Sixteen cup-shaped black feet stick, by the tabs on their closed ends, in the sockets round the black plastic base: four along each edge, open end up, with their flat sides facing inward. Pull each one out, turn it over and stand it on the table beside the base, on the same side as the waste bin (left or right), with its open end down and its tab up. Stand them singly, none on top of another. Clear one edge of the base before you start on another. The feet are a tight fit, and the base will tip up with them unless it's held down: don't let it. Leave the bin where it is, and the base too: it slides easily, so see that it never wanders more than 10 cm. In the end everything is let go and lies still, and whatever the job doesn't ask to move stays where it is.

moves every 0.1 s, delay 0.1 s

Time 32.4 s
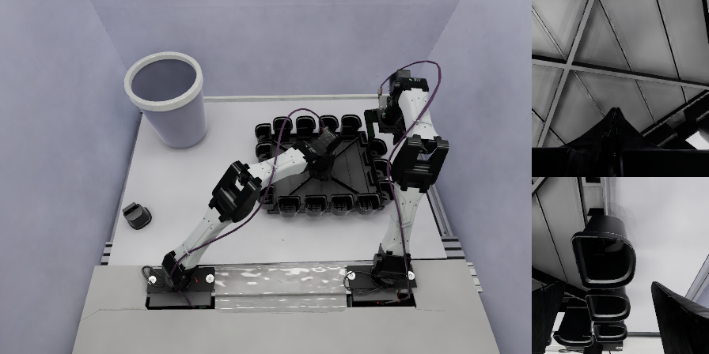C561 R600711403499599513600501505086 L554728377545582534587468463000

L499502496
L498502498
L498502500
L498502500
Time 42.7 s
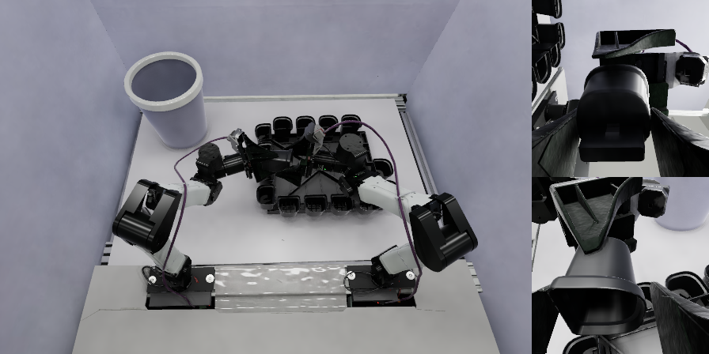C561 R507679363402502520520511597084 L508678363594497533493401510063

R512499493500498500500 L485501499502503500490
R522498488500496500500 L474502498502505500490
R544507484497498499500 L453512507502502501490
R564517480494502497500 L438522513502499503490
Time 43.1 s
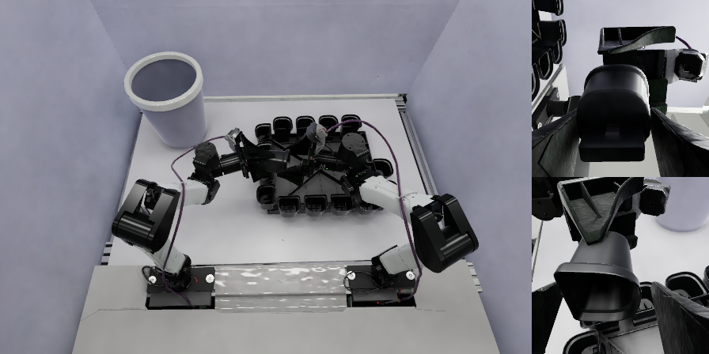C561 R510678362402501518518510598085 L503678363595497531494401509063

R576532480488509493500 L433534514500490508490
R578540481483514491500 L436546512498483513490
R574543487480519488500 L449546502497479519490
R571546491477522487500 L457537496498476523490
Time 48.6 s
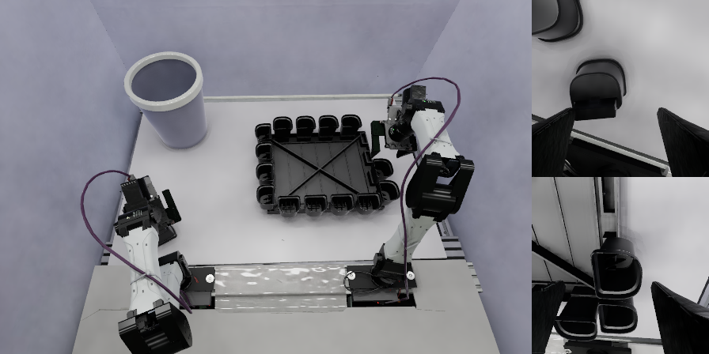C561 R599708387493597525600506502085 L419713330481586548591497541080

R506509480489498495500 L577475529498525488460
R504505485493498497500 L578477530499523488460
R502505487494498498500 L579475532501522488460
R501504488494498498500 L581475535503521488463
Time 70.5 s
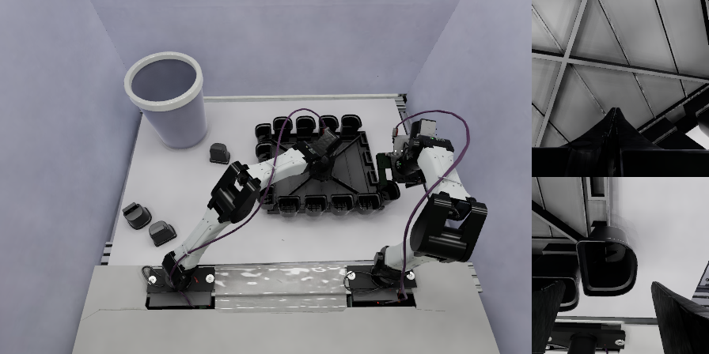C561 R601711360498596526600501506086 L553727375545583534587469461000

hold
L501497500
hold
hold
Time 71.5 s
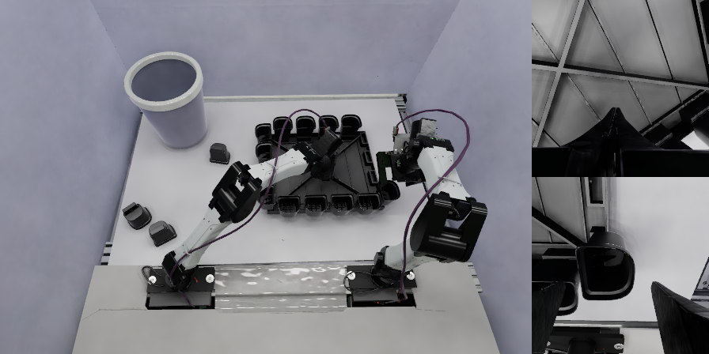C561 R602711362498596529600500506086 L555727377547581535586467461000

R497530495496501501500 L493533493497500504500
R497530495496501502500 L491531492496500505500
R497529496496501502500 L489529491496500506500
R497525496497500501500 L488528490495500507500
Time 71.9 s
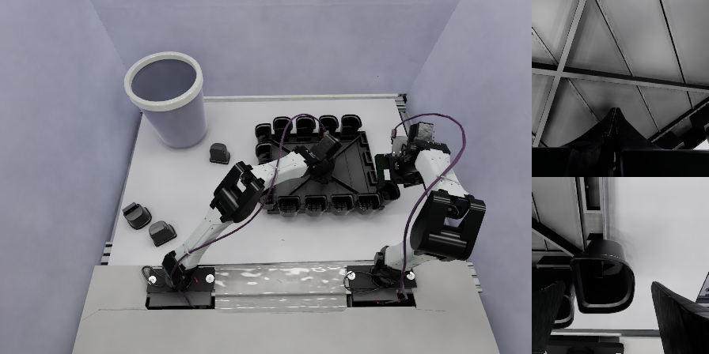C561 R602716363499595530600500505086 L555733376546582535586468461000

R497523495497500501500 L486529489495500508500
R496519494496500501500 L483532488494500509500
R496516493496500501500 L481533486494500510500
R496514492496500502500 L478537484493500511500
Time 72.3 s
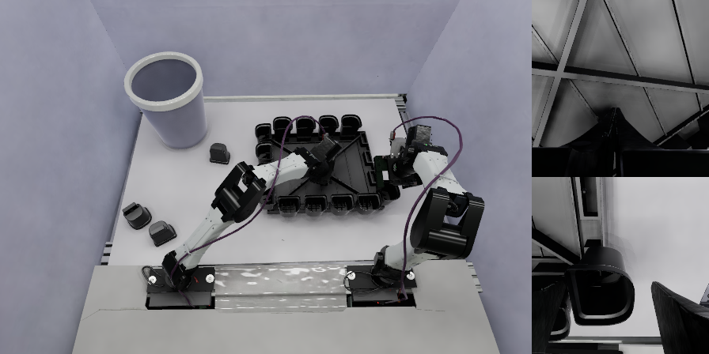C561 R602718364499595531600499505086 L555735376545583534587468462000

R496514491495501502500 L474543482492500513500
R495514491495500502500 L451573467485500524500
R495514490495500502500 L427602453479500536500
R496513491495501501500 L405622438473501545500
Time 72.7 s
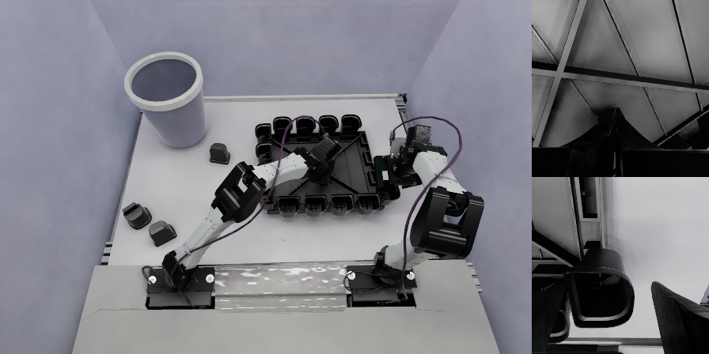C561 R602719364499595530600499505086 L555735376545583534587468462000

R497508494497501501500 L384641424468501554500
R499503498 L386638425468501553500
R499501498 L388634426469501552500
R499501498 L388631427469501552500
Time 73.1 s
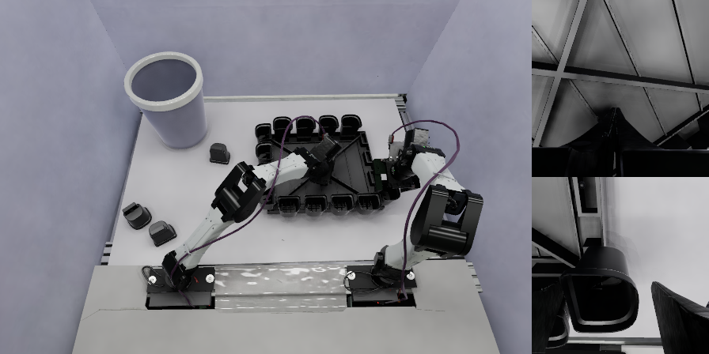C561 R602722362498596528600501504086 L555735376545583534587468462000

L388631427469501551500
L388631427469501551500
L388631427469501551500
L388631427469501551500
L388631427469501551500
L388631427469501552500
L388631427469502551500
L388631426469502551500
L388631427469501551500
L389631426469502551500
L388631427469501551500
R500500499499499500460 L388631427469501552500
R500501499499499500460 L388631427469501552500
R500500499499500500460 L388631427469501551500
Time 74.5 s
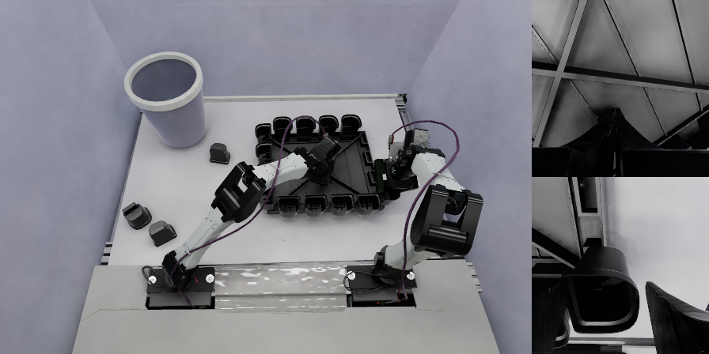C561 R602722362498596528600501504067 L555735376545583534587468462000

R500500499500500500460 L388631427469501551500
R500500499500500500460 L388631427469501552500
R500499499500500500460 L388631427469502551500
R500495503502500500490 L388631427469501551500
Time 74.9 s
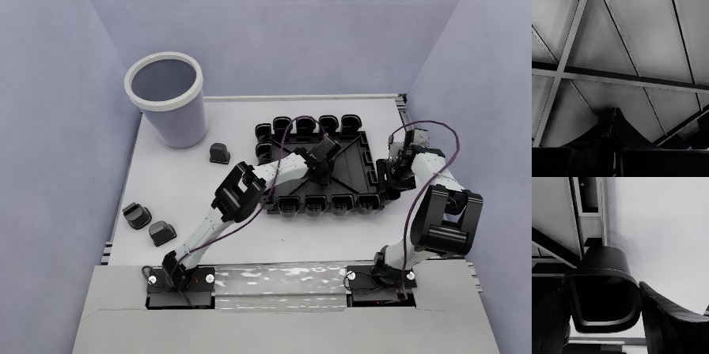C561 R602722362498596528600501504060 L555735376545583534587468462000

R501491507504500499490 L388631427469501551500
R501485511506499499490 L389631426469502551500
R501478515509499499490 L388631427469501552500
R501471517510499499490 L388631427469501551500
R502464519512500498490 L388631427469501551500
R502455519512500498490 L388631427469501551500
R502447518512499498490 L388631427469502551500
R502448519512499498490 L388631427469501551500
R502451520513500498490 L388631427469501551500
R502456521514500498490 L389631426469502552500
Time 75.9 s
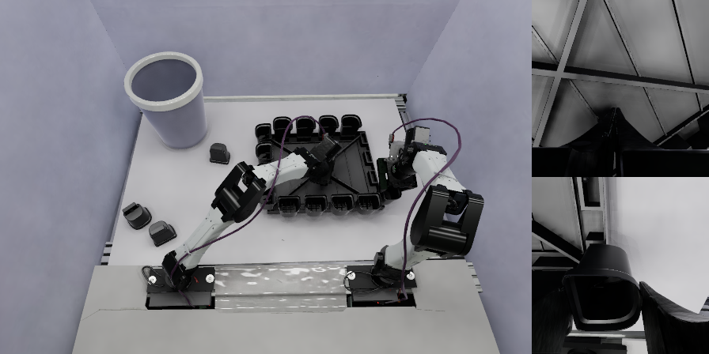C561 R602719361498597526600501504060 L555735376545583534587468462000

R503461521514500498490 L389631426469502552500
R501475515510500499490 L388631427469501551500
R501484512507500500490 L388631427469501551500
R501486511506500500490 L388631427469501552500
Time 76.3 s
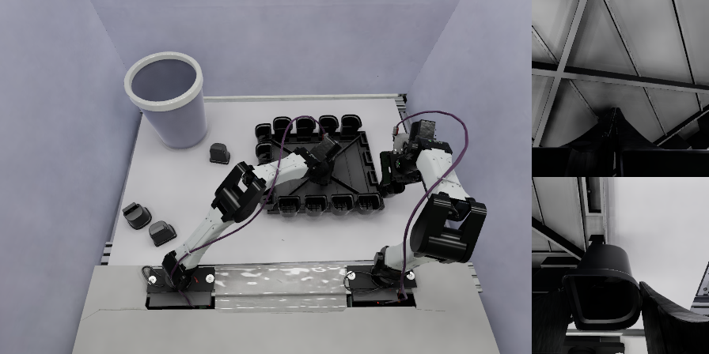C561 R602712364499595533600499505060 L555735376545583534587468462000

R501487510506500500490 L388631427469502552500
R500491507504500500490 L388631427469501552500
R500496504 L388630427469501551500
R500499502 L388631427469501552500
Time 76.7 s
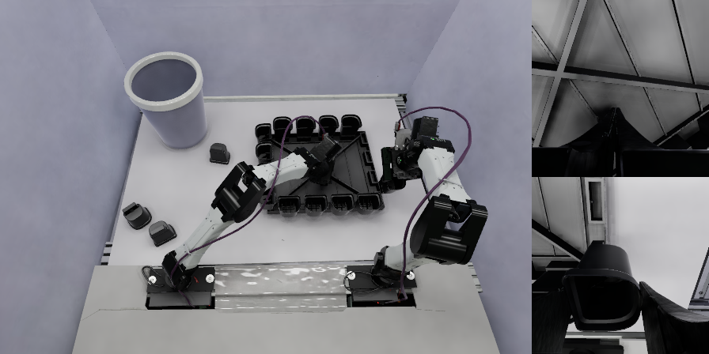C561 R602709366499593536600499505060 L555735376545583534587468462000

L388630427469501551500
L388631427469501551500
R500500500 L409612440474501543500
R499498500 L430594453480501534500
R496491510506500503490 L448571465485501525500
R493483520512500505490 L466554476489500517500
R483474537521499510490 L480528484493500510500
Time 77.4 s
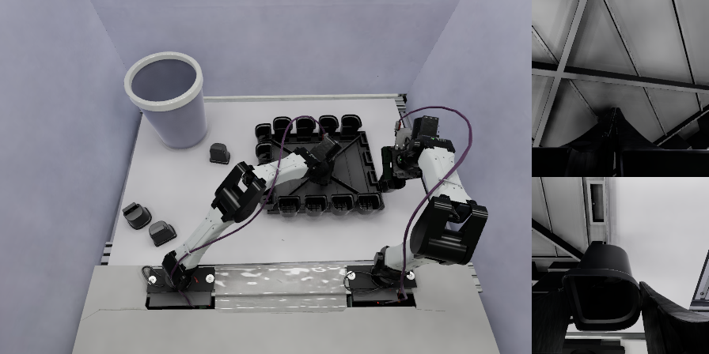C561 R601708367498592538600501505060 L555735376545583534587468462000

R475468552529498513490 L493501492498501502500
R464464562534497516490 L495484492496499498500
R456463567536495518490 L496467492495498494500
R447465564535492521490 L488449499488493485500
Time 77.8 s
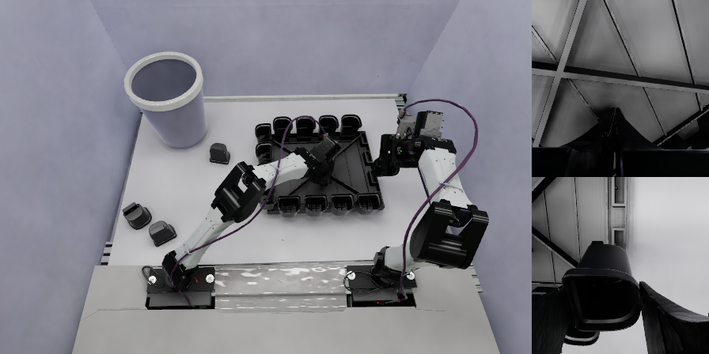C561 R597702377490583555599509505060 L555735376545582534587468462000

R443469558533491522490 L480431507483489477500
R441471551531490523490 L466420522479484471540
R440471548530489523490 L459417535477481467540
R438472544529487523490 L457422538475482465540
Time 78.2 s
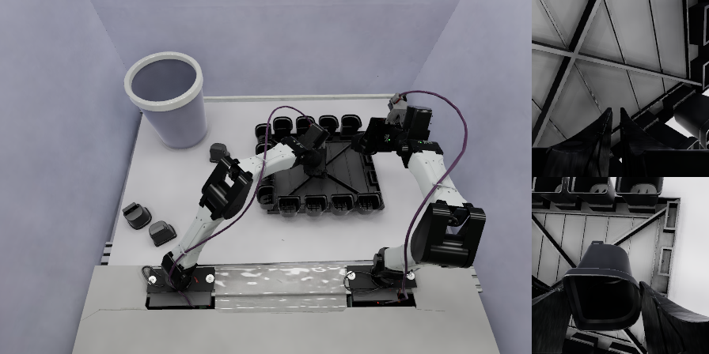C561 R581692393471559576595525517060 L551724377555579527583450474007

R438475541527487523490 L460429532472484464540
R436479535525486522490 L463434527471488464540
R435478530524485522490 L464434525470491463529
R435479524523485521490 L464433527472494463508
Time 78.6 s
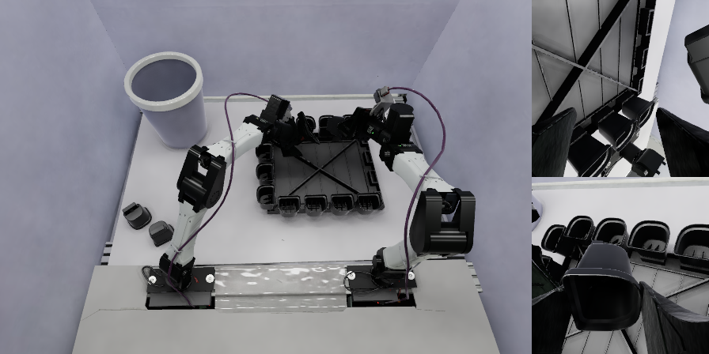C561 R563686405452531582585539535060 L536704394573563527564423507078

R435480519521485520490 L463431530473495463500
R442488512517488516490 L471440529478497468500
R448493508513490513490 L480452528483499472500
R464494505510493508490 L493474517488502481500
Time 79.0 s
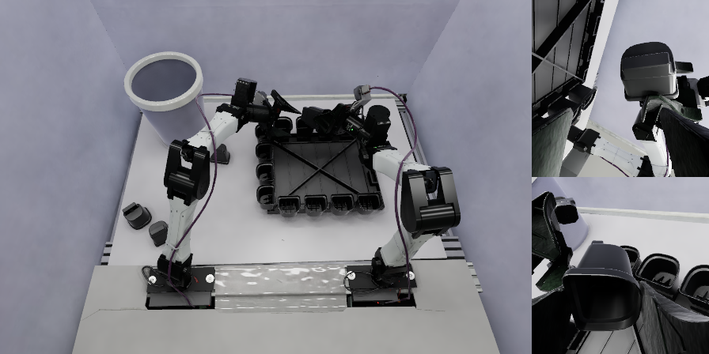C561 R540682411435507575569547555060 L521686408589539525529411536085

R477493504508496505490 L501494506489504488500
R490492504506499503490 L507501498492504493500
R495491505506500502490 L508500497496503496500
R497494505505501501490 L512498498499503497500
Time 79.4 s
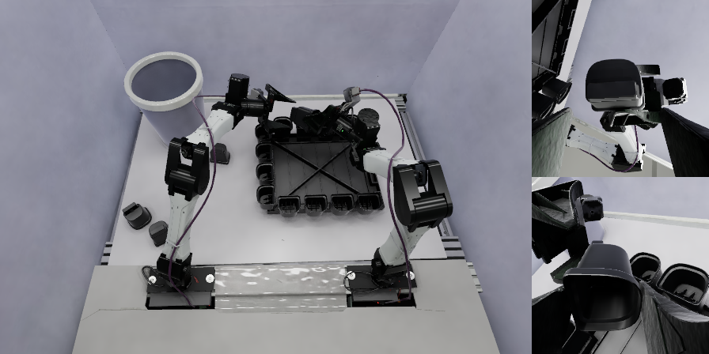C561 R533682411431501572563549560060 L520684412593530522518412545085

R497496504504501501490 L517499498500503498500
R497498504504501501490 L521503499500503498500
R496498504504500501490 L522506499
R497499504503500501490 L519507500
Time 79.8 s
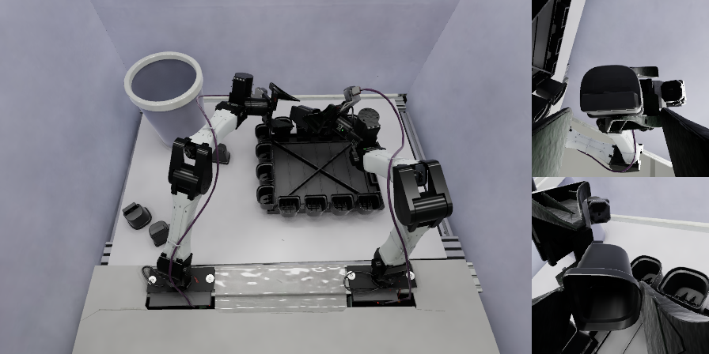C561 R533681411430499572563548561060 L524683413594528521517412544085

R499500503 L515506501
L509503502
L505502502
L503501502
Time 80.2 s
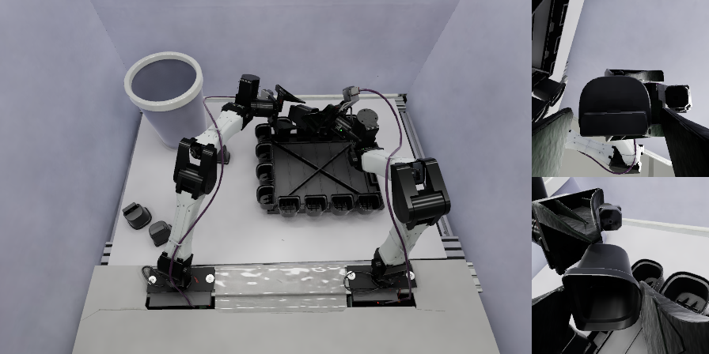C561 R532681412430497571562547563060 L528684413594528519517412545085

L502502502
L502502501
L502502501
L502502501
L502502501
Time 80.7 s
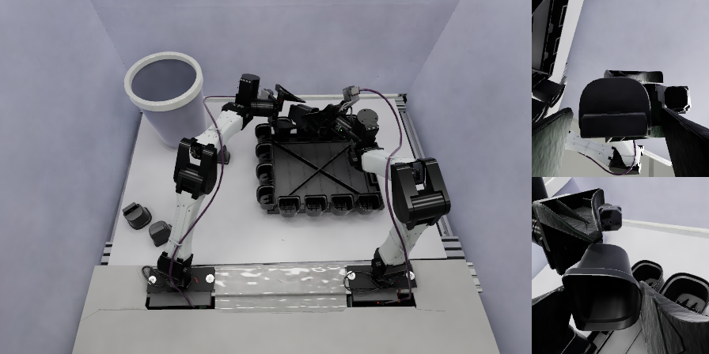C561 R532681412430497572562547563060 L528684413594528519517412545085

L502502500
hold
hold
hold
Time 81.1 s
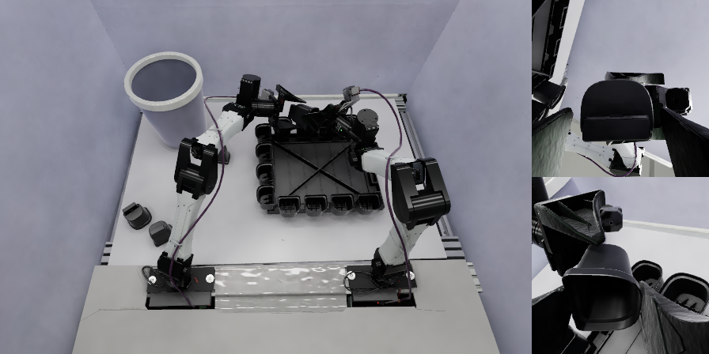C561 R532681412430497572562547563060 L529685413594528520517412545085

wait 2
L500500500500500500460
L501500499500500500460
L501500499500500500460
L500500499500500501460
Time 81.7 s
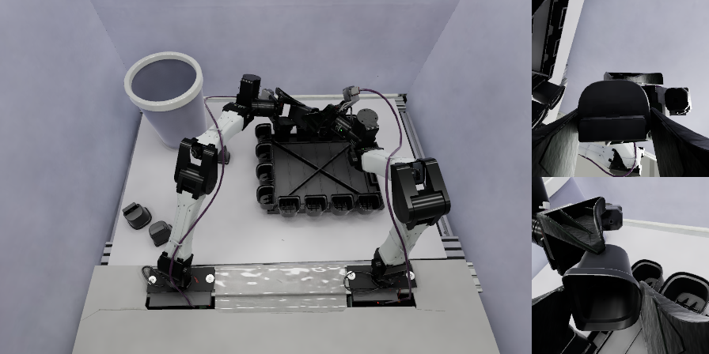C561 R532681412430497572562547562060 L529684413594528520517412545062

L500501499500500501460
L500501499500500501460
R501500500500501500527
R501500499500501500527
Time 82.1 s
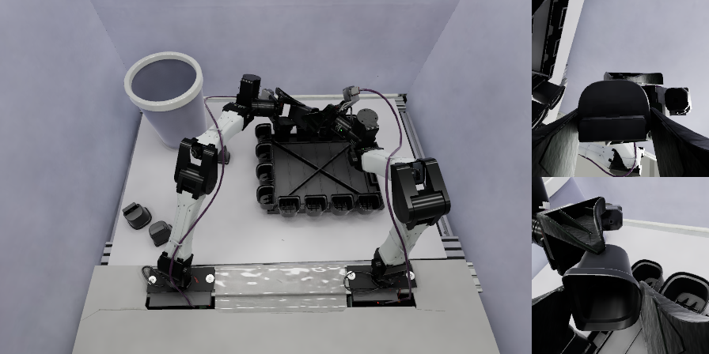C561 R532681412430497572562547562060 L529684413594528520517412545062

R501500499500500500525 L499501499
R501500497 L498501499499501500490
R508503491498499498500 L489503504501501502490
R515507486495499497500 L480506508503501503490
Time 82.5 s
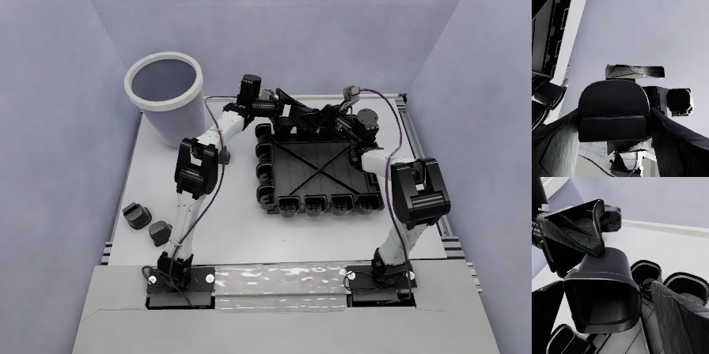C561 R533681412431497572563548562086 L529685413594529520518412545062

R532515485488502492500 L462504506510498511490
R547523485482505488500 L444502503517494517490
R561529495478508484500 L428494491523491525490
R566535502474510482500 L420477477529490531490
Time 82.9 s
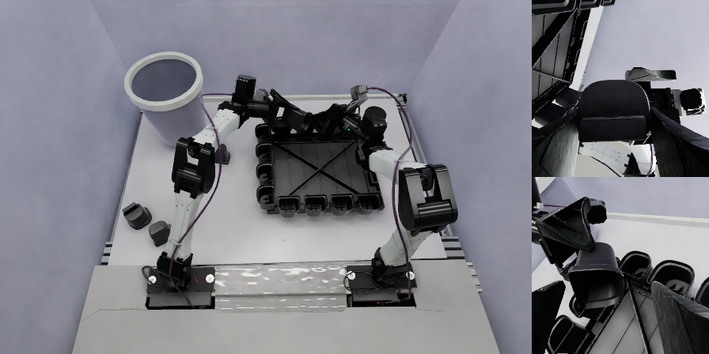C561 R541681411435506576568549555086 L521691414590538523527412539062

R565538510472509481500 L420460467534491534490
R564539512470509480500 L422457464537493537490
R564548514468509479460 L422469463534493540490
R565562514464510479460 L420485464530492543490
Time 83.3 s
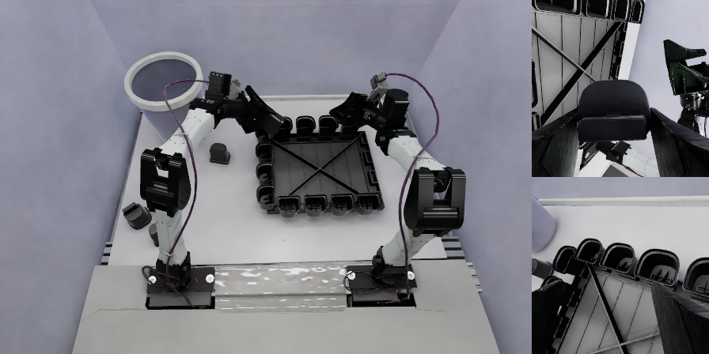C561 R561683418448529580581545536080 L499680404572553545552416516062

R564571513462510480460 L417496466526490545490
R562571513463510481482 L414498466525490546490
R551566513469508484487 L414495467524490546490
R541560513475506487500 L413491467524490546490
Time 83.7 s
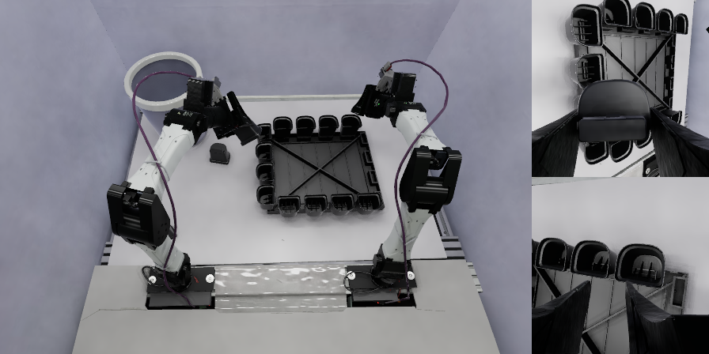C561 R577694428464555575591537516033 L481675393548561562578437501062

R525550504482503491500 L414492468522492544490
R515539499487501495500 L415496468520493542490
R509526493491499497500 L416505473517495534490
R506515494494499499500 L420511478514497527490
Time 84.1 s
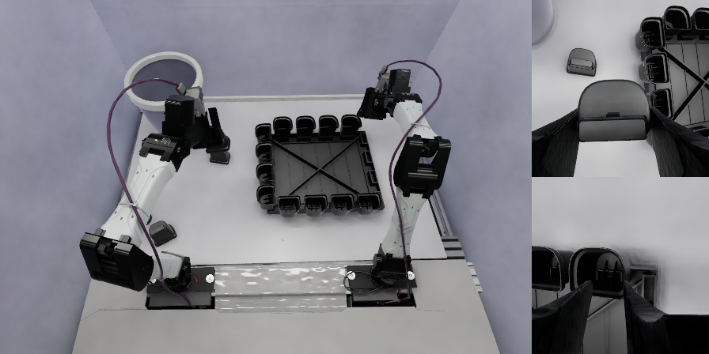C561 R586708434475572565596529504030 L456671379517558579597478495062

R505510495496498499500 L424521496513496518490
R504510495497498500500 L430528512513496511490
R504511495496498500500 L453543530511498506490
R504511495496498500500 L472553542510500502490
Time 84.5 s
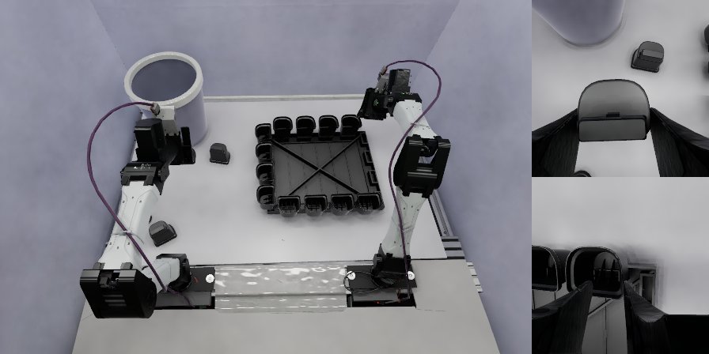C561 R587709434476572565596528504030 L431681375499555584600498503062

R504511495496499500500 L496558551509502501490
R503509496 L508559555510502499490
R501504497 L514556549510502499490
R498501499 L517554543510501499490
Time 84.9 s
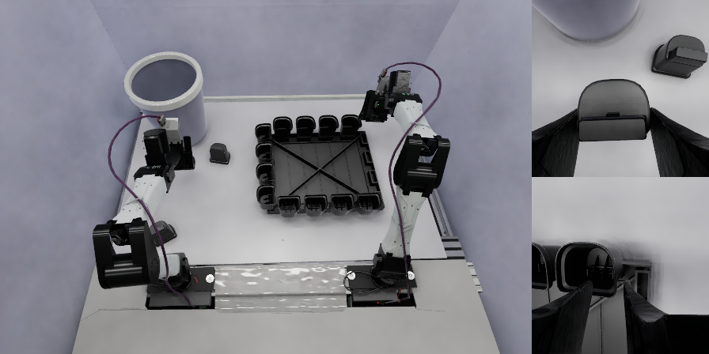C561 R588711433476575562596527503030 L428705385499558582600499502062

R497499500 L511544529509500498490
R497499500 L505536517507498498490
R497499500 L499518509507497498490
R498499500 L498507506507496498490
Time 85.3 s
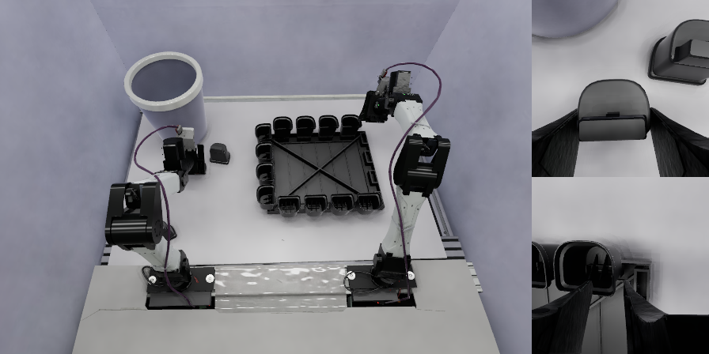C561 R588711433476575562596527503030 L432723391502559581600500498062

R498499500 L498499505507497498490
L499499503505497498490
L499500501504497498490
L499502500503497498490
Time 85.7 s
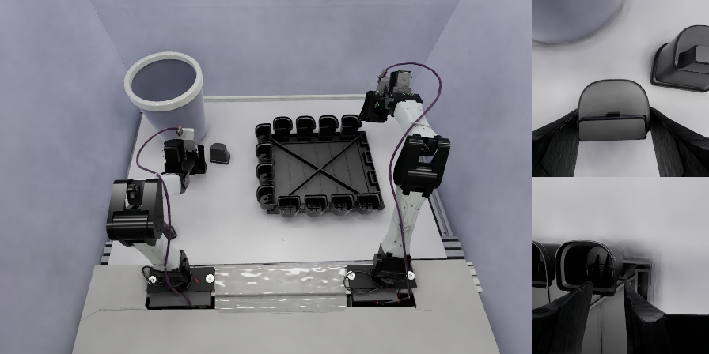C561 R588711433476575562596528504030 L432725393501556583600500498062

L499502499502497497490
L499503498501498497490
L499503498501498498490
hold
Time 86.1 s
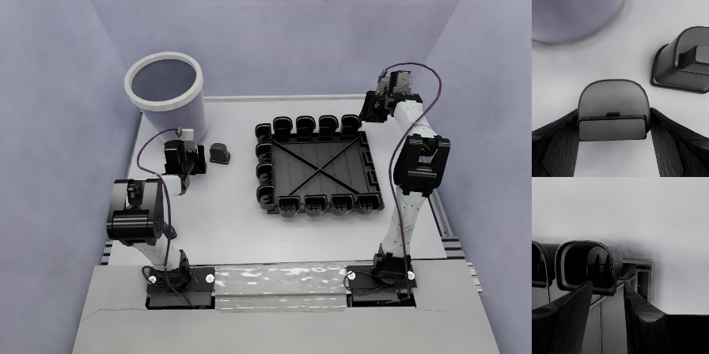C561 R588711433476575562596528504030 L432725393501555584600499499062

hold
hold
hold
hold
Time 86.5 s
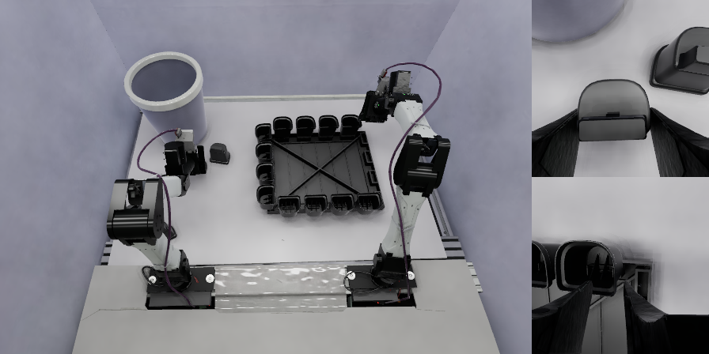C561 R588711433476575562596528504030 L432725393501554584600498500062

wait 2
L500505500
L500511500
L500510500500500500519
L500506499500500500519
L500504494497500500518
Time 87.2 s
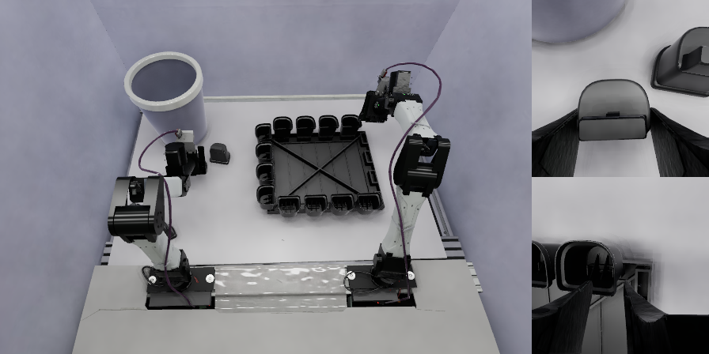C561 R588711433476575562596528504030 L432727394500553585600498501070

L500502491495500500500
L500490484494500500500
L499479477493500500500
L509459480495500500500
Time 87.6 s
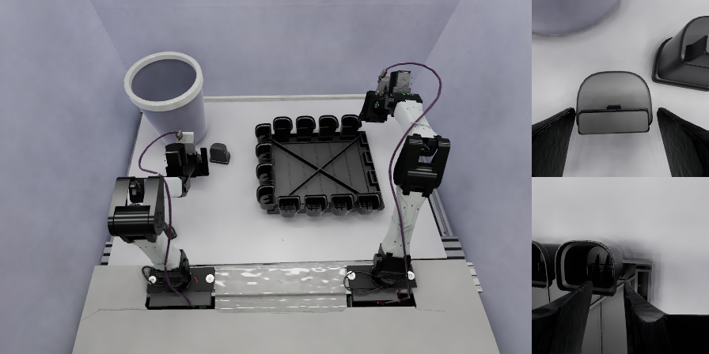C561 R588711433476575562596528504030 L432728392500555583600498501080

L519447486496500500500
L544451498495502501500
L566456509493506501500
L580468510492507501460
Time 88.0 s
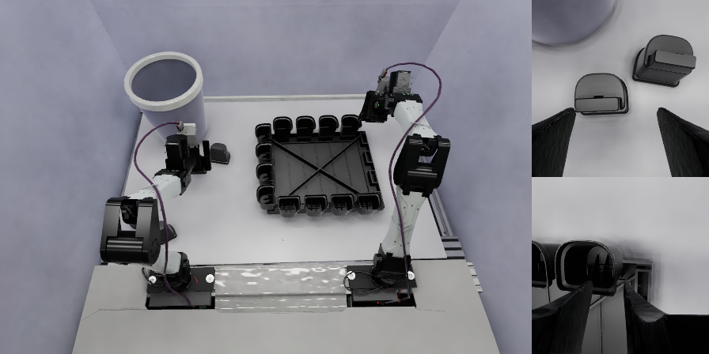C561 R588711433476575562596528504030 L440712390502555583600499498080

L581479508490507502460
L578493504488505503460
L577498503487505504460
L577499502489505504463
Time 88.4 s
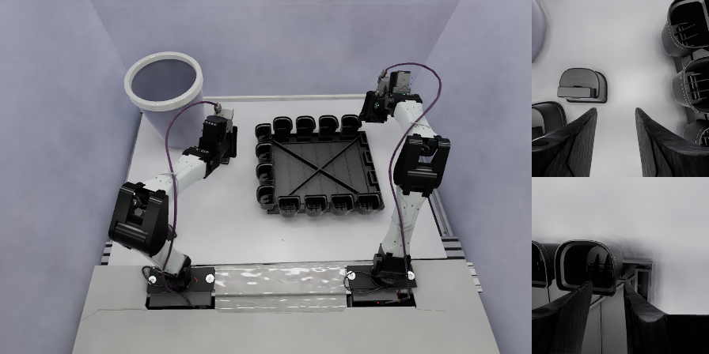C561 R588712433476575562596528504030 L469703396513559580599499485027

L578499502490505504482
L578504499491505504500
L578508498491505504500
L577514495491505505500
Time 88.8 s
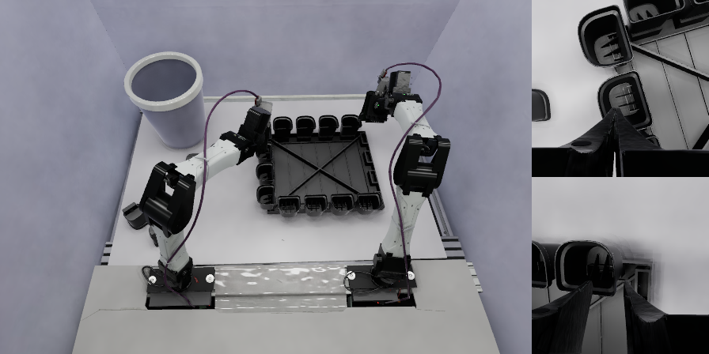C561 R588712433476575562596528504030 L498703399520564574597499475000

L576518493491506505500
L574523491492506506500
L571528490492506506500
L566533491493506505500
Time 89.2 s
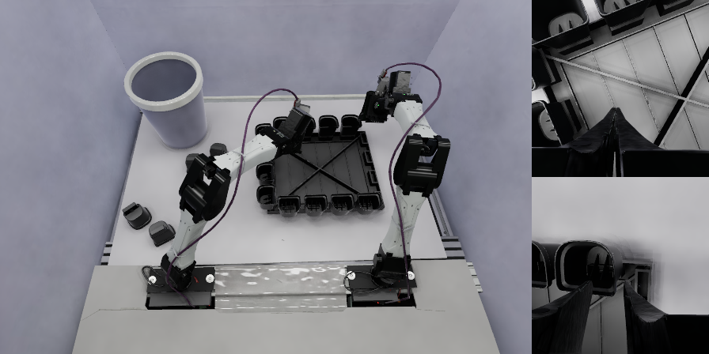C561 R588712433476575562596528504030 L526709400525569568594499466000

L562536493494506504500
L542537496496504504500
L526535500497502503500
L507525499497500504500
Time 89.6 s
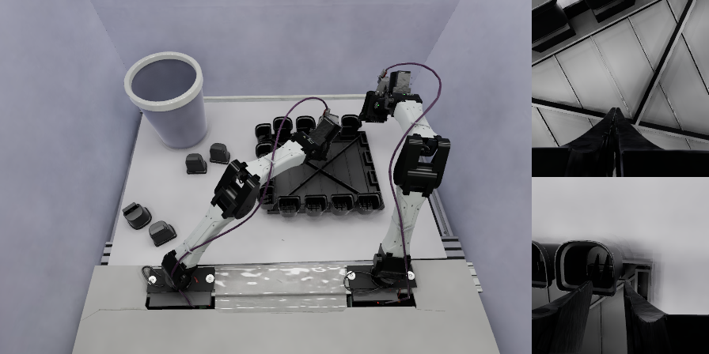C561 R588712433476575562596528504030 L547720400530571564592498460000

L500513500498499503500
L497500501
L497493501
L497492501
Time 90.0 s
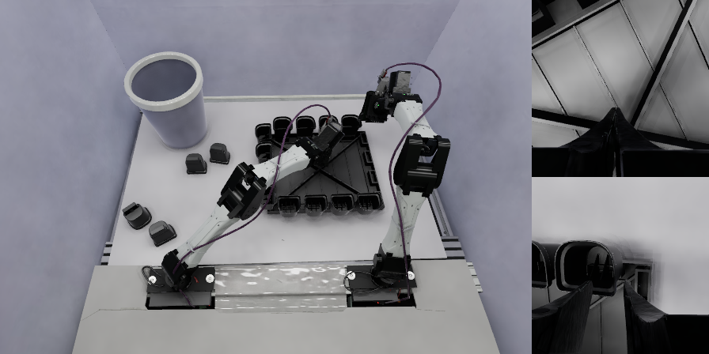C561 R588712433476575562596528504030 L549729399528573562591500459000

L497492501
L497493500
L497493500
L497494500
L497496500
L497499500
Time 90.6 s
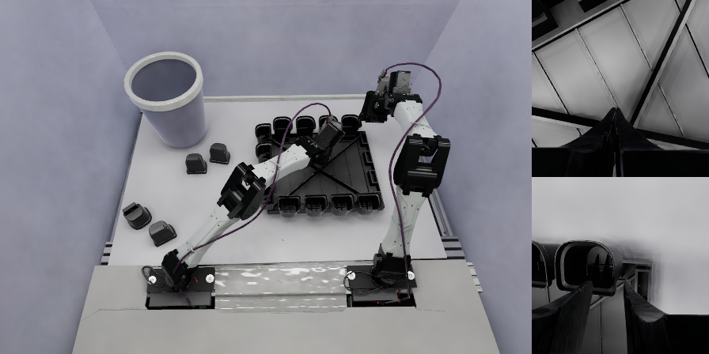C561 R588712433476575562596528504030 L549727399528573562591500459000

L498500500
hold
hold
hold
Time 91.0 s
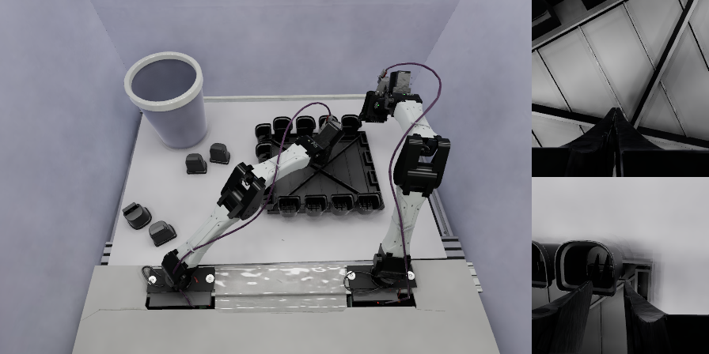C561 R588712433476575562596528504030 L548727399527574562591501460000

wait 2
R499504502 L500507503
R499508503 L500514505
R498513505 L501519505
R498518505 L501523505
